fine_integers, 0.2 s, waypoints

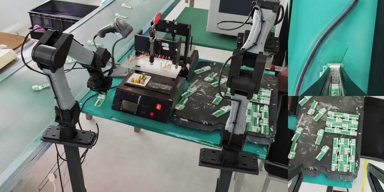R 275 -361 313, 49 -2 -87, -2 -100 1, 98. L 285 255 34, 41 -3 -91, -4 -100 1, 14. Camera -876 -176 883, 80 17 -58, 21 -98 0
27498,-36093,31335,30276,-312,7933,9820,28494,25529,3448,30505,-619,6504,1373

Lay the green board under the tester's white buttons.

27498,-36091,31338,30277,-312,7935,9820,27848,25764,2301,30894,3319,6667,0
